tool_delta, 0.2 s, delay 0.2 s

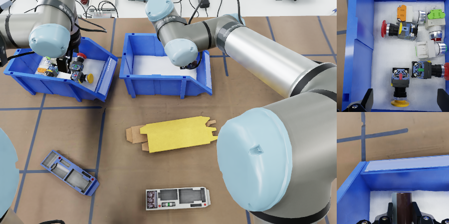R 85 701 556, 35 93 14, -4 17 -99, 28. L -336 632 502, -26 96 4, 14 0 99, 87. Camera 771, 0 90 44, 100 0 0

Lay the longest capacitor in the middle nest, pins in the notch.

R512498465500500500485 L500500500500500500501
